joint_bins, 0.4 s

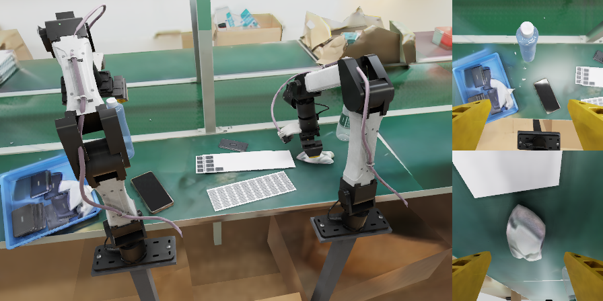R joints 10 105 70 -61 14 -67, 300 -288 55, -6 -26 -97, 98 -21 -1, 90. L joints 14 77 99 -85 6 11, 270 349 318, 47 1 -88, 2 -100 0, 94. Camera -497 141 754, 76 -12 -64, -16 -99 0

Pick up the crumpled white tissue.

130 131 118 141 128 130 243 128 128 128 128 128 128 255
